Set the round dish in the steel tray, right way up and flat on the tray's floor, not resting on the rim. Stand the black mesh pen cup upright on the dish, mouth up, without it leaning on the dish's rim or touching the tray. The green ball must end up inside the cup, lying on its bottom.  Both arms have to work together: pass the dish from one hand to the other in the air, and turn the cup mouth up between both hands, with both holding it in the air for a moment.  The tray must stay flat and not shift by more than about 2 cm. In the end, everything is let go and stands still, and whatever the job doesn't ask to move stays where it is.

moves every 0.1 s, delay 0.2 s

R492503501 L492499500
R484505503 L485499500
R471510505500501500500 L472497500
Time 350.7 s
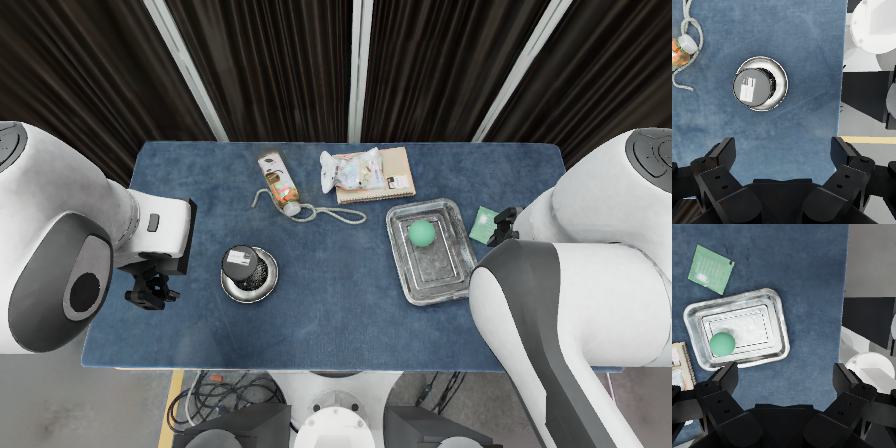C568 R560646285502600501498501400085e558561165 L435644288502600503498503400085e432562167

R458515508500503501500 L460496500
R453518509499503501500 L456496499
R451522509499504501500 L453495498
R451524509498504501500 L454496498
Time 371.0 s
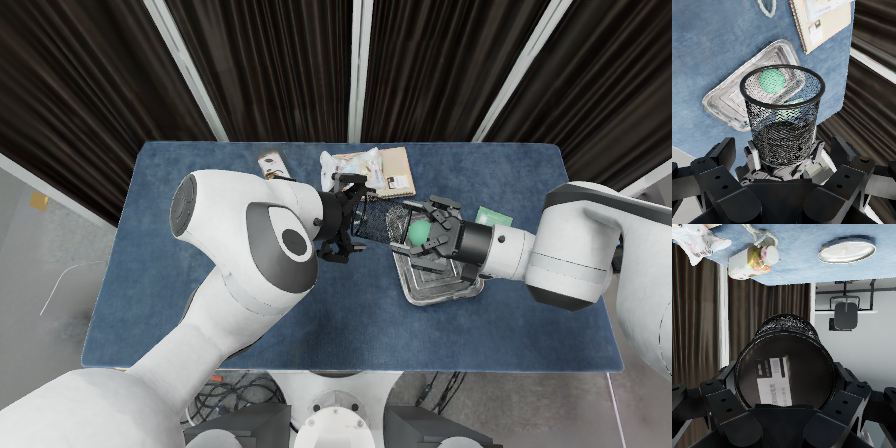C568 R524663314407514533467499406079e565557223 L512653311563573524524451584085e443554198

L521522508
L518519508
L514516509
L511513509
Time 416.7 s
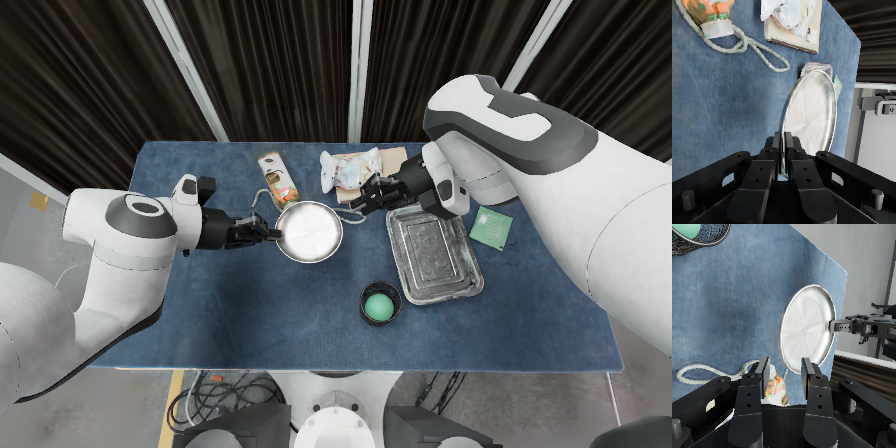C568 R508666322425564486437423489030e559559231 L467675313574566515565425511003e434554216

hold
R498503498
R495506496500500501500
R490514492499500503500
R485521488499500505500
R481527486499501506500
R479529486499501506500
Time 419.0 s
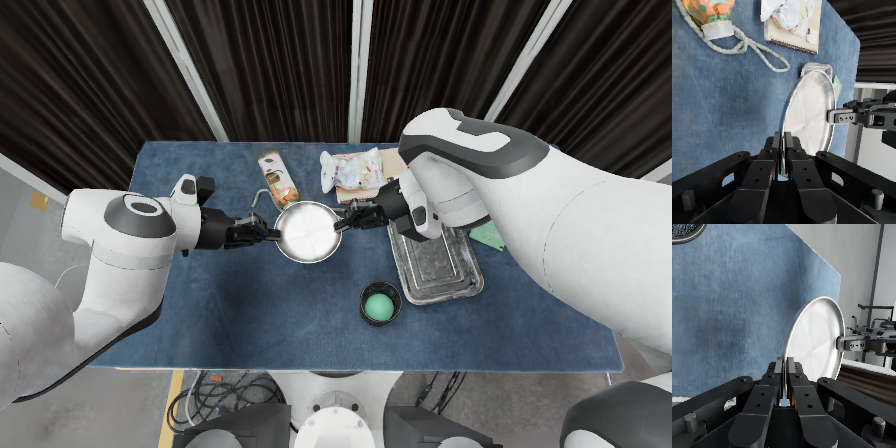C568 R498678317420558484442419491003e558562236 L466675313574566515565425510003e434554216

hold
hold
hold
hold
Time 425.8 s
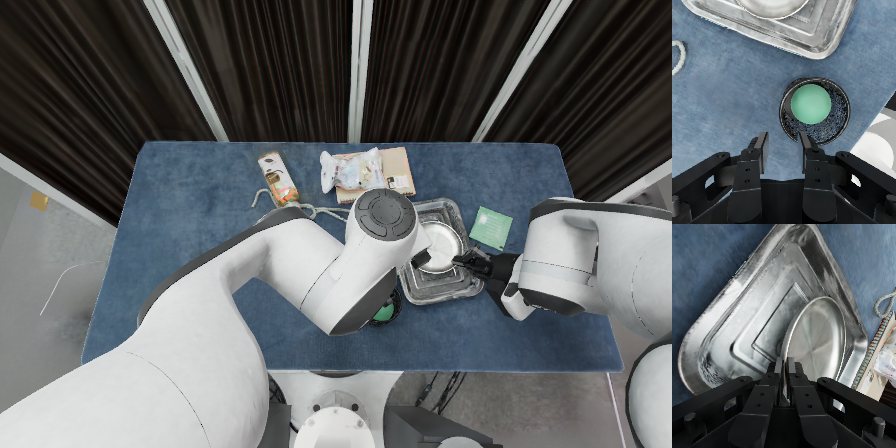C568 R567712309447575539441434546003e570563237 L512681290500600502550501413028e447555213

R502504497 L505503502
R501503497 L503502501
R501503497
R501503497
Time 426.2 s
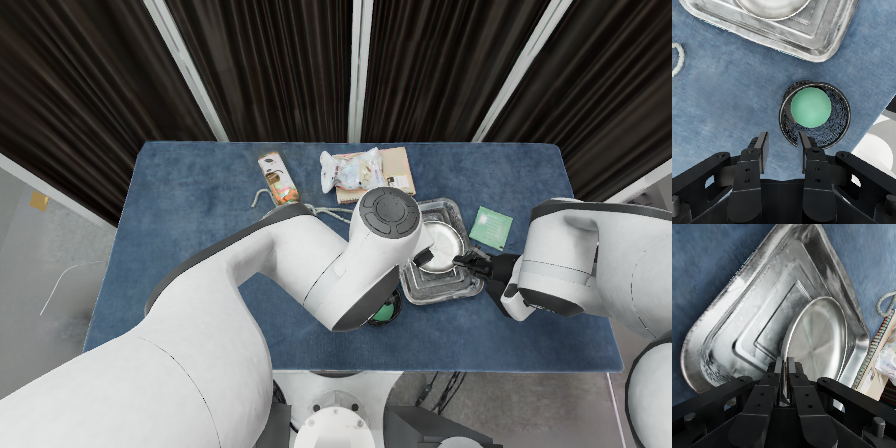C568 R567712309447575539440434546003e570563237 L513682291500600501550501413028e447555215

R501503497
R501503497
R501503497
R501502497
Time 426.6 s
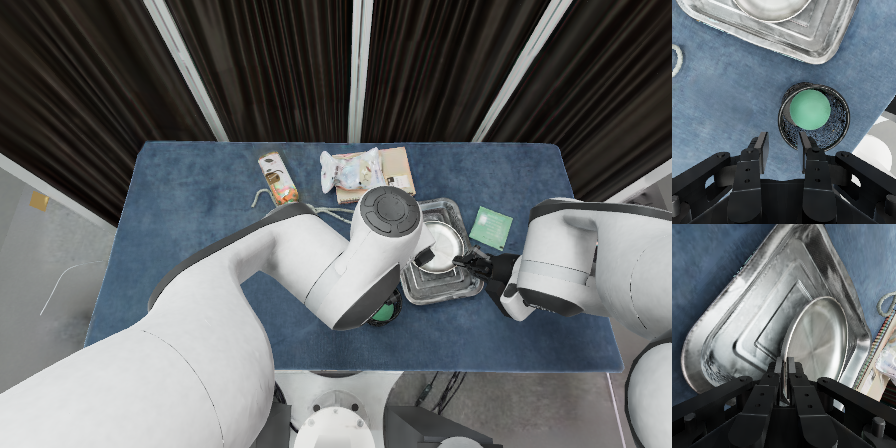C568 R567713309448576539440435546003e570563237 L514682291500600501550500413028e447555216

R501502497
R500501498
R500501498
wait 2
R500500499500500500514 L499503500
R499500499500500500511 L499507501
R499500499500500500510 L501518502
R495495504 L502528503
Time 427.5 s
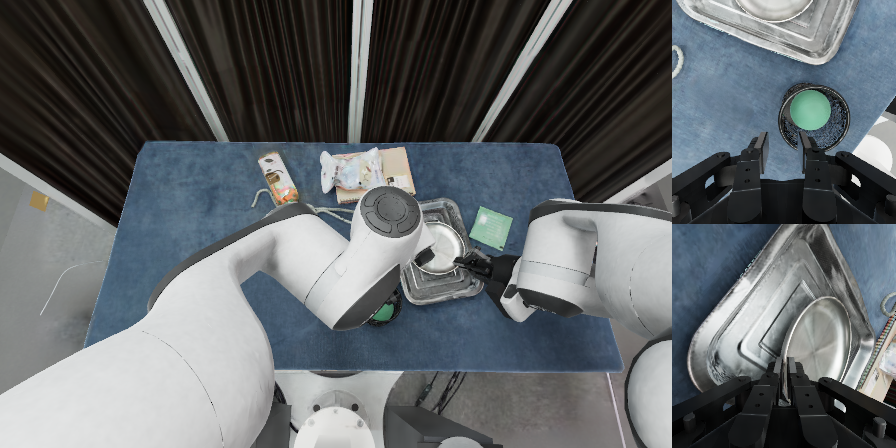C568 R568714308449577539440436547009e571563238 L514682291500600501550501413028e447556216

R500500500500500500500 L500500500500500500500
R500500500 L500500500500500500500
L500494501
L500495500
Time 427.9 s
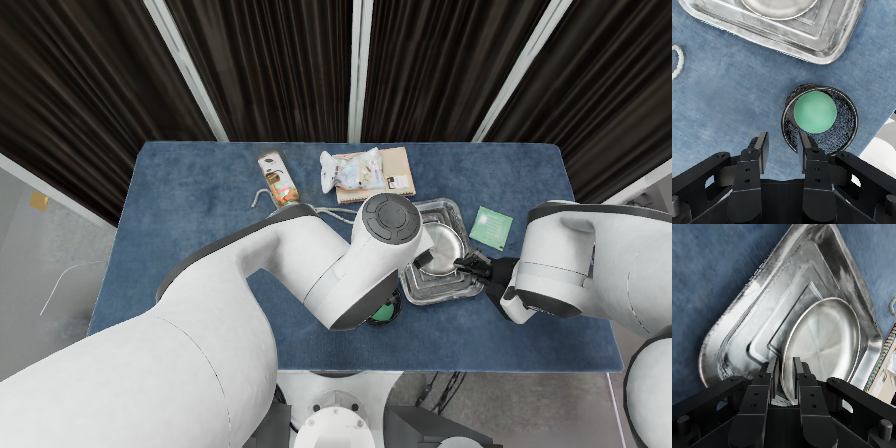C568 R569715307450578538439437548014e571564238 L513685292499600503550503413028e447556218

L500498499
L500499498
L500500498
R497497502501500502500 L502510498497500500500
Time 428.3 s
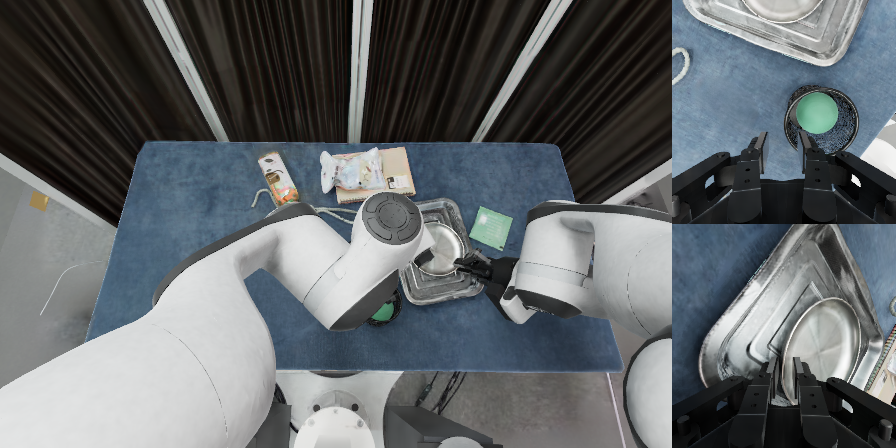C568 R569715307450578538439437548014e571564238 L513684293499600504550504413028e447556218

R495494505502499503500 L504520498496500499500
R496492504502499503500 L505530499496500499500
R498490503502499503500 L506537501496500499500
R501484500502499503500 L506537503
R504479498502499503500 L506535504
R509467494502500503500 L506527505
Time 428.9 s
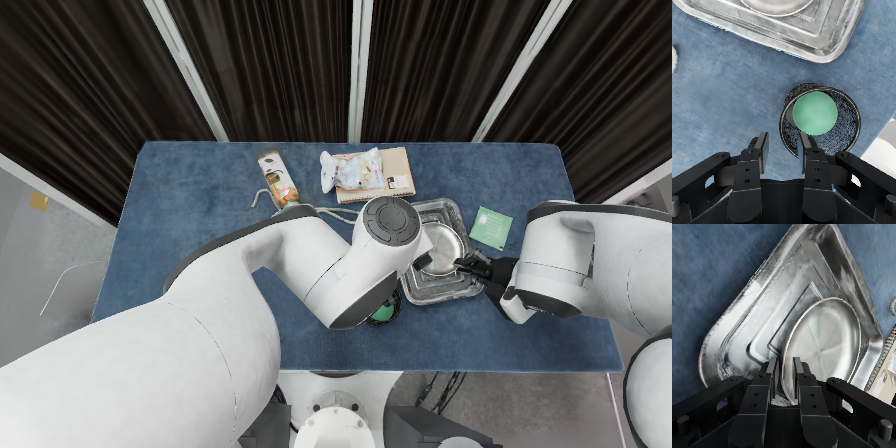C568 R569715307450578538438437548014e571563238 L514689291499600501549502413028e448557222

R512456492502500504500 L506520505
R515444491502501504500 L506513505
R515435491503501505500 L506508505
R509439493503501505500 L506505505
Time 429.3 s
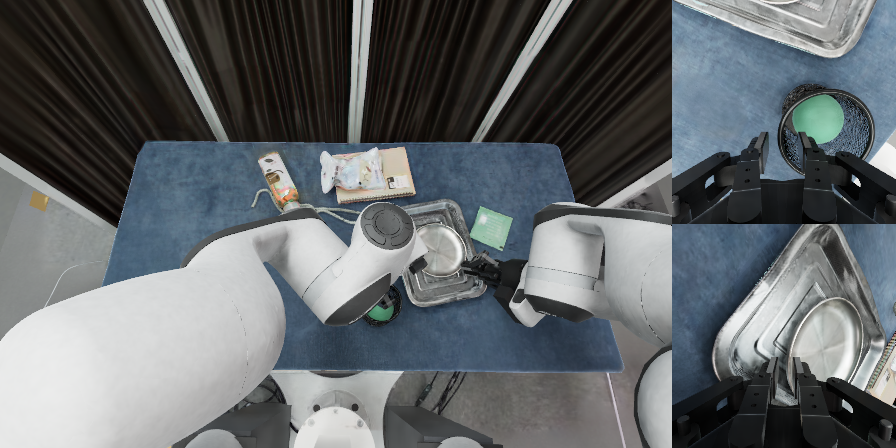C568 R573712305451579536437439548014e571562234 L513696291499600500549500413028e448559229

R511441492503501506500 L506504505
R515445490503501506500 L506504505
R517449490502500506500 L504504503
R521450489502500506500 L502503502500500500472
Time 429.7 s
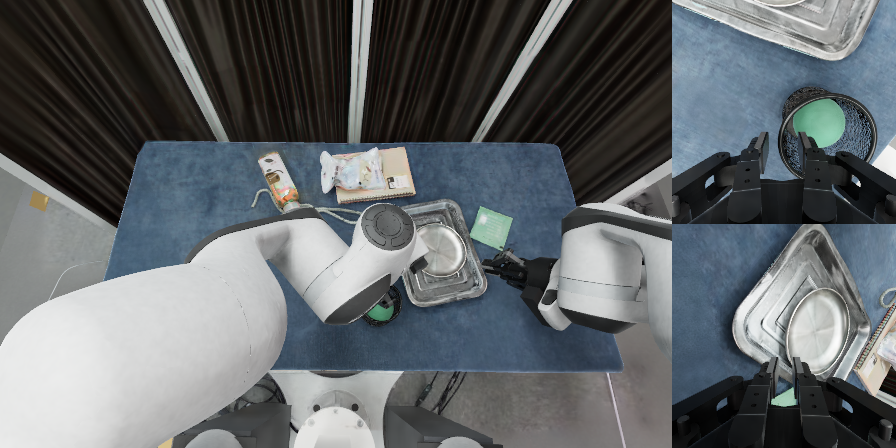C568 R581701302452579537437439548014e569558224 L514697292500600500550500413028e448559230

R523450489502500506500 L501502501500500500472
R523451490501500506500 L500500500500500500476
R525450492501500505500 L500499499500500500486
R526449493501500505500 L499498499500500500495
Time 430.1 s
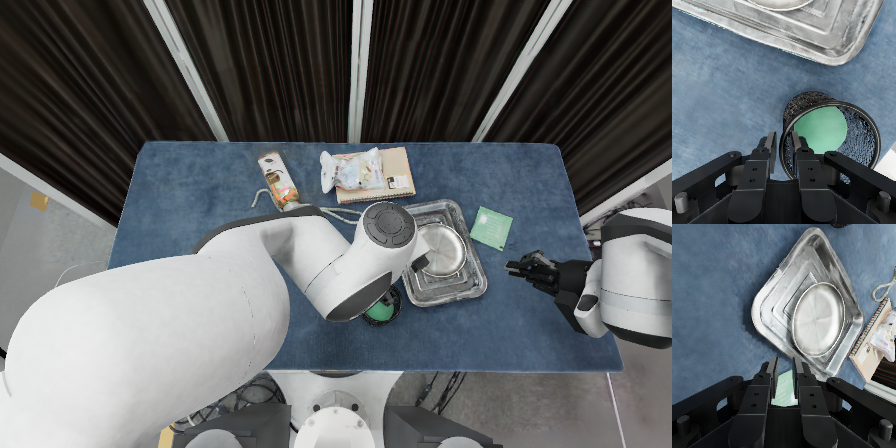C568 R591693298451579538437438547014e568555216 L515698293500600500550500413010e448560232

R522453494501500505500 L499499499500500500495
R517457495501500505500 L499499499500500500495
R512462495501500505500 L499499499
R503469497500499505500 L499492499
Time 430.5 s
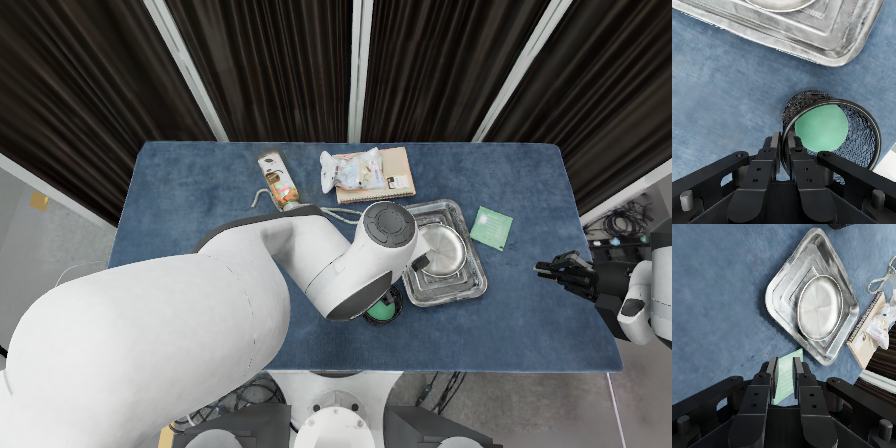C568 R601684296452579539437438547014e568555210 L515698293500600500550500413005e448560232

R497474499500499505500 L499486499
R493478500500499505500 L502472503
R491479500500499505500 L506459506
R491480500500499505500 L505462505
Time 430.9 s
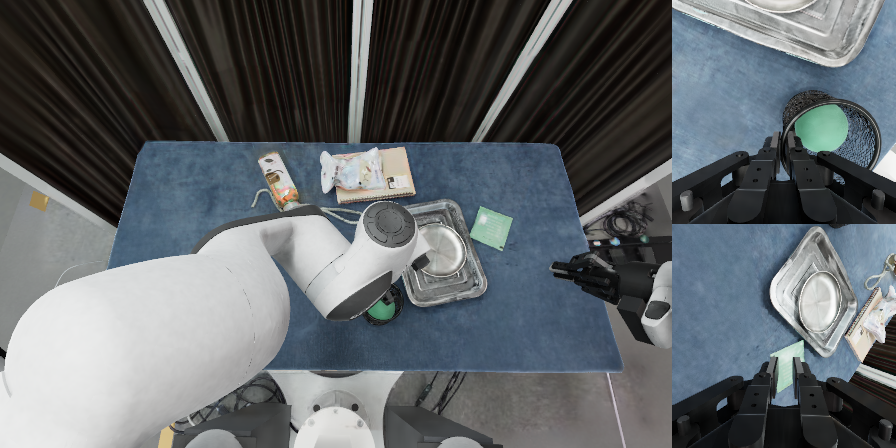C568 R605681295452578539437438547014e568554208 L516697293501600500550500413005e448560232

R491480500500499505500 L512464512
R492481501500500504500 L518470517
R493485500500500503500 L521475520
R494492500 L528483526
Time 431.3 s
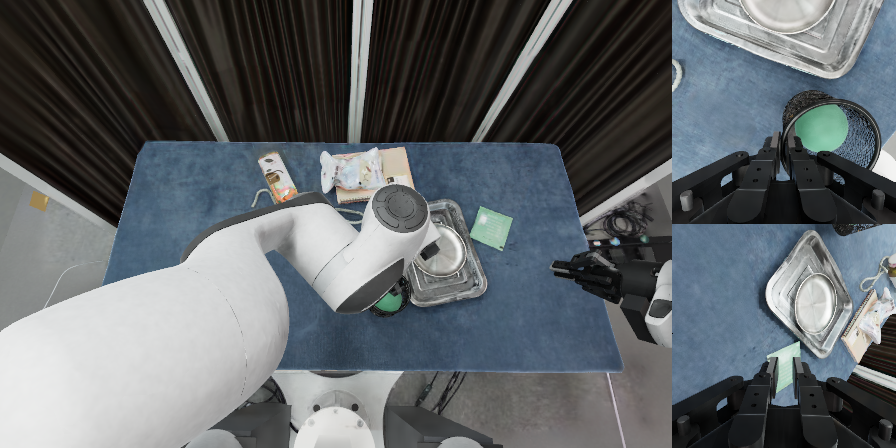C568 R605679295450577539439437547014e567554208 L518688297500600502551501414005e448558228

R496498499 L532491530
R497502499 L536498534
R498505499 L528502527
R498505499 L529505529
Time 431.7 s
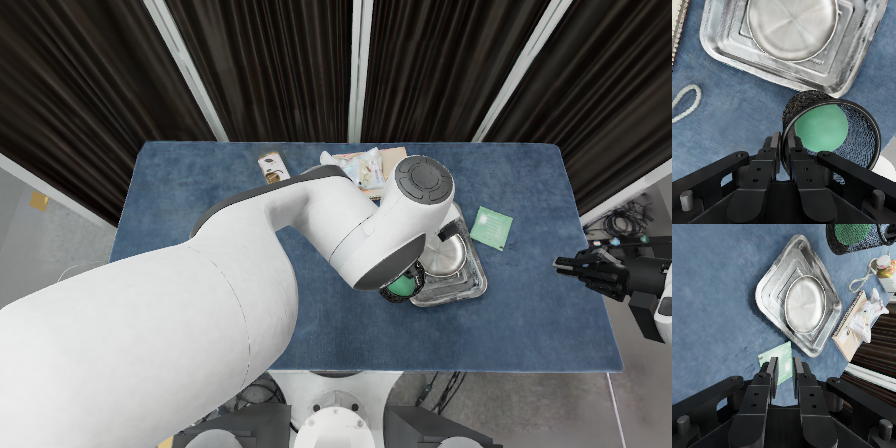C568 R603674295448576539440435547014e566554205 L525681303501600503550502413005e449560231

R499505499 L530504531
R500504500 L535502536
R501503500 L529501529
R502502501 L530504530
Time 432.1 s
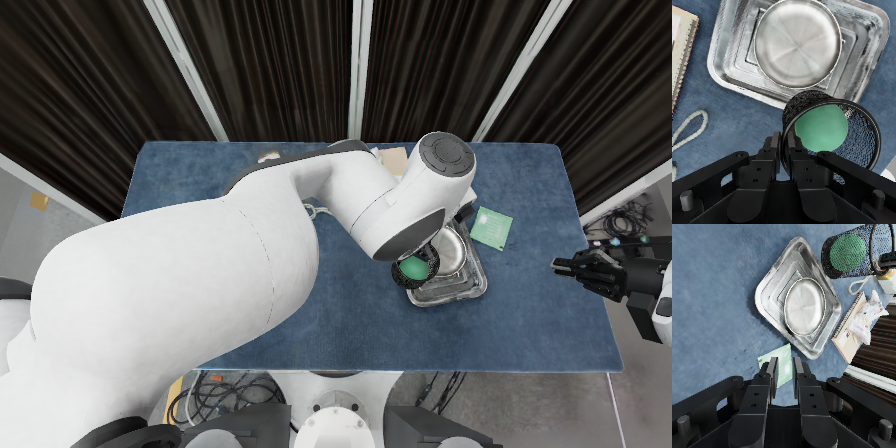C568 R603675295448576539440435547014e566554205 L533682311501600502549501413005e452565241

R502502501 L530506531
R502502501 L529507531
R502502501 L527510529
R502502501 L523513525
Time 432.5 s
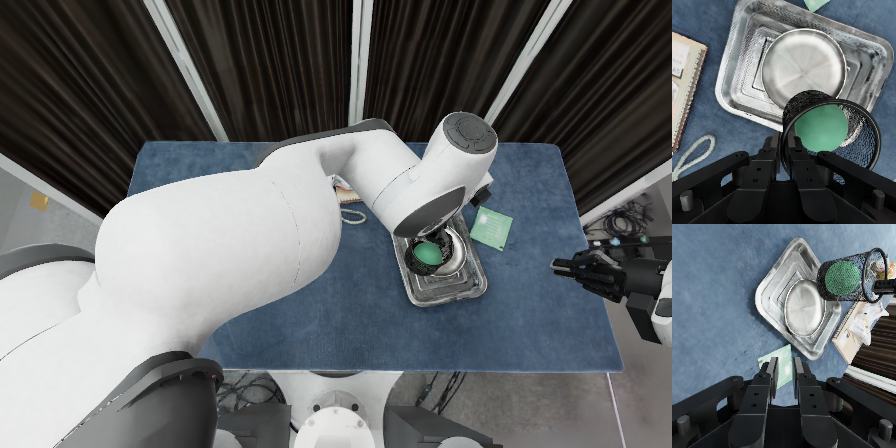C568 R602675294448576539440435547014e566554205 L541683319501600501549500413005e456571249

R502501501 L519513521
R501501501 L515511517
L511509513
L507507511
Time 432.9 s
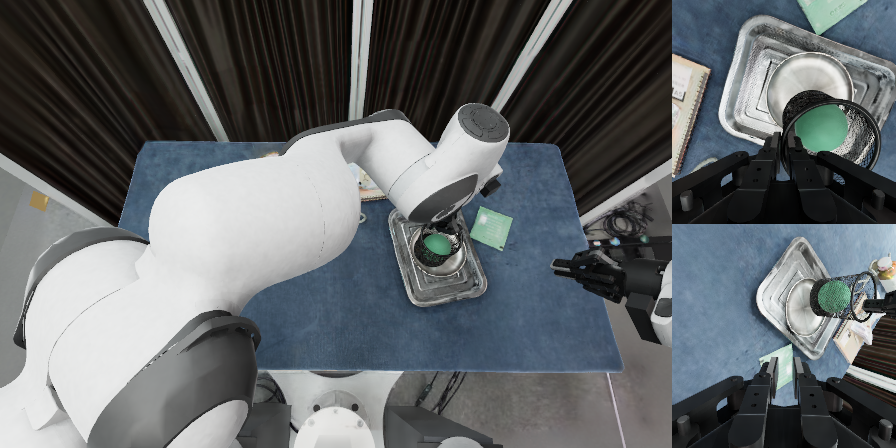C568 R603676294448576539440435547014e566554205 L547687325501600501549500413005e460578255

L505506509
L504505508
L503503507
L503503506
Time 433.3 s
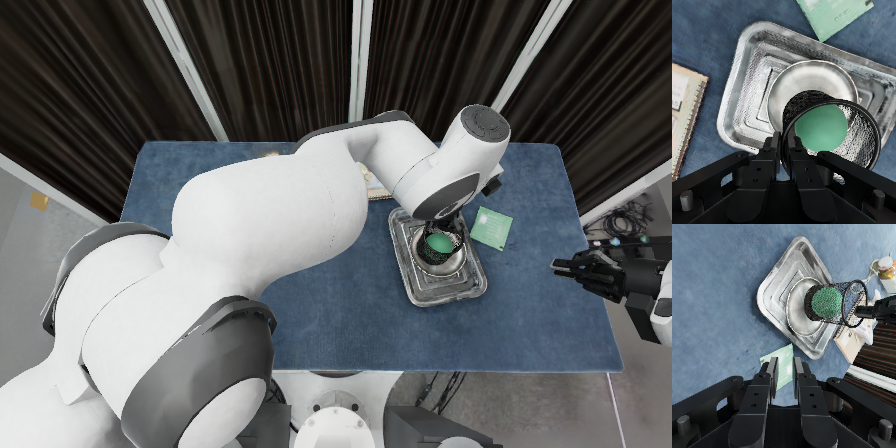C568 R603676295448576539440435547014e566554205 L549691327501600500550499413005e462581258

L502503505
L502502505
L502500505
L503498506
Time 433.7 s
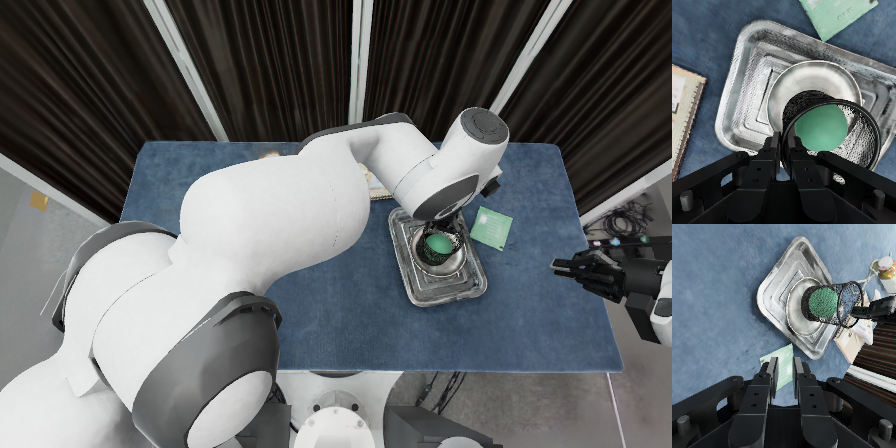C568 R603676295448576539440435547014e566554205 L550693327500600499550499413005e463583259

L503496506
L503496506
L502496505
L501498503
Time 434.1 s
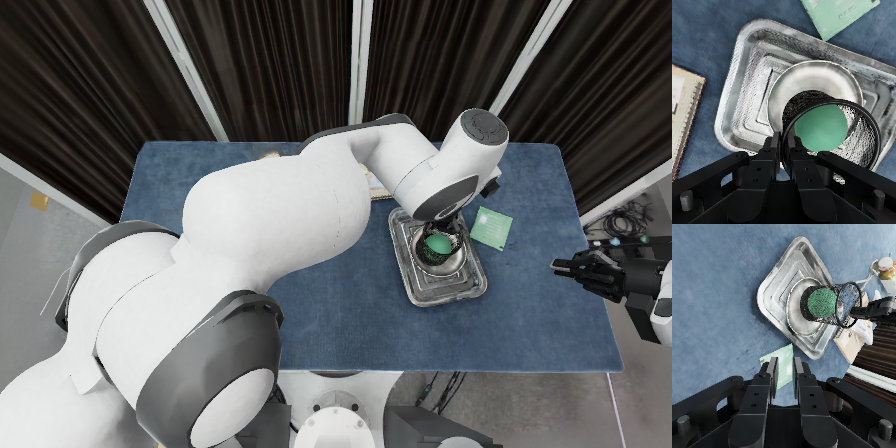C568 R603676295448576539440435547014e566554205 L550694327500600500550500413005e463583259

hold
hold
hold
hold
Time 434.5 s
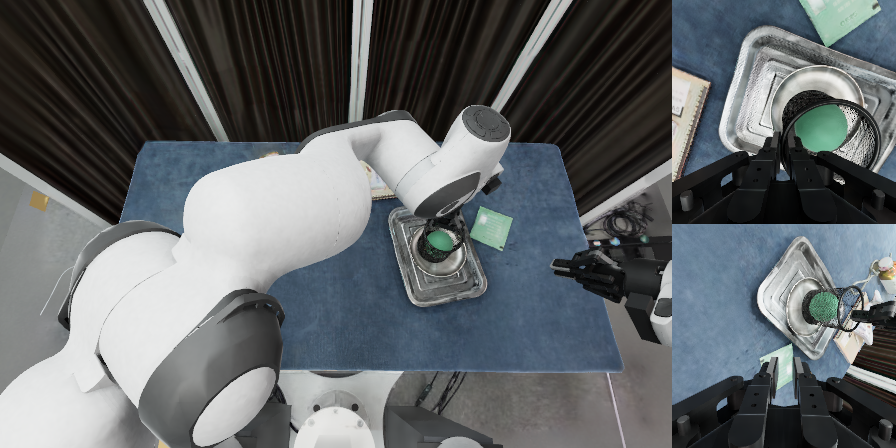C568 R603676295448576539440435547014e566554205 L550693328501600500550500413005e463584259

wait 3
L501500499
L501501499
L503503498
L505505497
L506508496
L507509497
